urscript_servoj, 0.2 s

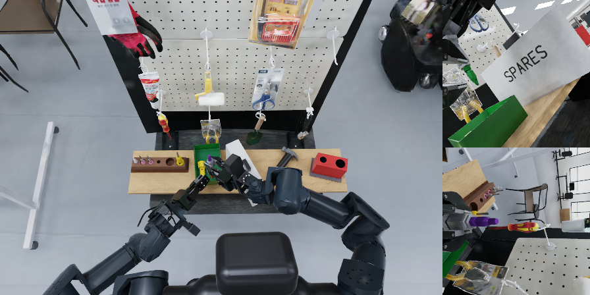R joints -40 -31 56 -125 -66 41 -30, 439 100 347, 62 71 -35, 75 -66 0, 20. L joints 8 61 -37 -122 -86 15 7, 410 132 269, 76 -65 -3, 36 46 -81, 26. Camera 15 48 1322, 44 1 -90, -1 -100 -2
servoj([-0.7068, -0.5371, 0.9795, -2.1752, -1.1533, 0.7142, -0.5172]) # right
rq_move(207) # right
servoj([0.1445, 1.0606, -0.6525, -2.1374, -1.4923, 0.2696, 0.1291]) # left
rq_move(193) # left

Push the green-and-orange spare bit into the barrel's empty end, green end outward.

rq_move(255) # right
servoj([0.1726, 1.0584, -0.6081, -2.1548, -1.0405, 0.1586, 0.1926]) # left
rq_move(192) # left
